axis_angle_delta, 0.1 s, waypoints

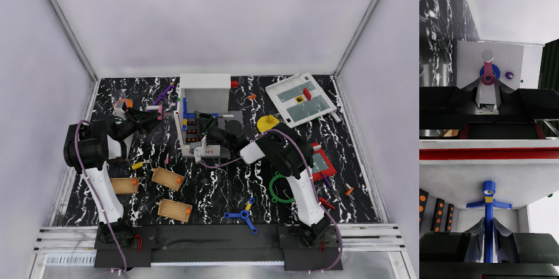R 419 71 130, 50 87 -1, 1 1 100, 18. L 426 226 123, 70 -72 -3, 6 1 100, 28. Camera -183 11 959, 52 1 -86, 0 -100 -1

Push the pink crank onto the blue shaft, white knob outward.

right position: -0.4 1.0 0.0; rotation: 0.08 0.04 -1.00 0.3; gripper: 0.0
left position: 0.3 0.1 0.5; rotation: 0.35 -0.91 -0.22 1.5; gripper: 0.0
